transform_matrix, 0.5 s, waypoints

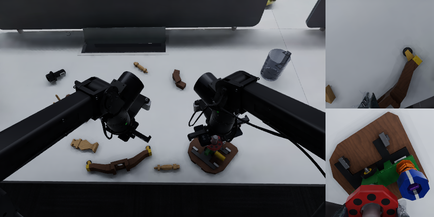R 286 -132 90, -1 1 -100, 29 -96 -1, 48. L 309 124 104, 16 -2 -99, -53 -85 -7, 0. Camera 4 4 707, 54 2 -84, -1 -100 -3
right matrix: 0.958 0.287 -0.014 0.286 0.287 -0.958 0.007 -0.132 -0.012 -0.011 -1.000 0.090; gripper: 0.048
left matrix: 0.834 -0.527 0.162 0.309 -0.531 -0.847 -0.020 0.124 0.147 -0.069 -0.987 0.104; gripper: 0.000

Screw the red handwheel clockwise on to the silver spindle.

right matrix: 0.683 -0.730 -0.015 0.286 -0.730 -0.683 0.026 -0.130 -0.029 -0.007 -1.000 0.086; gripper: 0.003
left matrix: 0.832 -0.530 0.161 0.308 -0.534 -0.845 -0.020 0.125 0.147 -0.070 -0.987 0.104
